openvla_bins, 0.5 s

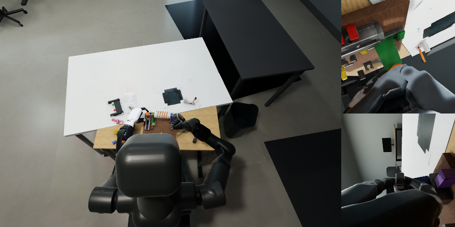R 31 7 1163, -42 -77 48, -1 53 84, 11, tips -22 112 161, -23 144 179, -27 98 112, -46 102 113, -63 103 107. L -156 6 1161, 87 5 49, 2 -100 7, 30, tips 47 108 158, 49 162 162, 42 111 102, 62 113 95, 77 117 89. Camera 1125, 2 -47 -88

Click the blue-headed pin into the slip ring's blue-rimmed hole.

127 128 128 128 127 128 0 128 128 128 128 128 128 128 128 128 128 128 128 128 128 128 123 127 120 128 128 128 181 128 125 129 128 135 128 128 128 128 128 128 128 128 128 128
